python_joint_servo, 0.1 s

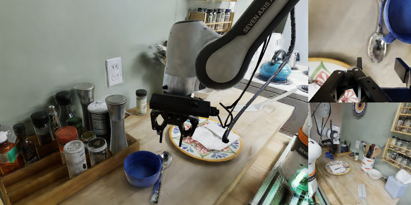R joints 11 -5 30 -152 12 150 86, 323 282 79, -2 8 -100, 84 55 3, 56. Camera 29 666 463, 62 -64 -46, -70 -71 4
arm.servo_j([0.186, -0.092, 0.521, -2.659, 0.209, 2.625, 1.501])
arm.gripper.move(0.056)

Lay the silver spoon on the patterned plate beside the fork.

arm.servo_j([0.178, 0.035, 0.518, -2.619, 0.167, 2.687, 1.557])
